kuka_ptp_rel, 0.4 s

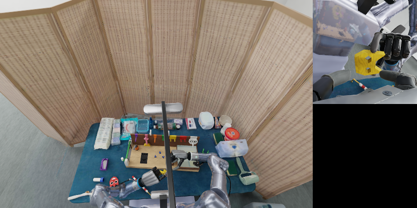R joints 56 -96 -16 -36 -112 106 76, 268 -67 244, -79 57 -22, 40 75 53, 48, tips -14 93 126, -23 137 135, -28 81 85, -45 82 78, -63 85 73. L joints -32 -110 -10 -61 143 99 36, 234 -18 239, 40 -84 -38, -22 -49 85, 62, tips -2 83 132, 13 139 149, 16 84 79, 34 90 74, 51 88 66. Camera -105 22 1252, 69 -2 -73, -5 -100 -2

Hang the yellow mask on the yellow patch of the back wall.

R: PTP_REL {A1 -7.84, A2 4.49, A3 -0.02, A4 -1.56, A5 2.09, A6 1.51, A7 0.34}
R: GRIP(54.7)
L: PTP_REL {A1 -0.08, A2 9.19, A3 -0.46, A4 -15.63, A5 -1.94, A6 -13.03, A7 5.91}
L: GRIP(17.2)
